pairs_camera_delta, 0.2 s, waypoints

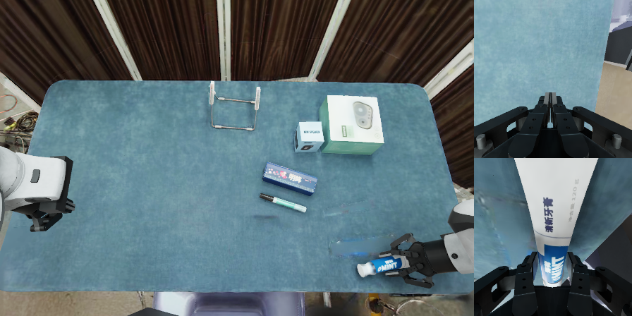R 418 291 766, -61 41 68, 21 91 -36, 37. L -361 101 588, -1 38 92, 6 92 -38, 1. Camera 853, 1 -38 -93

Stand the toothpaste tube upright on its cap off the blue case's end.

R: position x=-15 y=-34 z=-58 rotation rx=-0.9 ry=+0.5 rz=+0.0 grip=-36 | L: position x=+0 y=+0 z=+0 rotation rx=+0.0 ry=+0.5 rz=+0.0 grip=-1
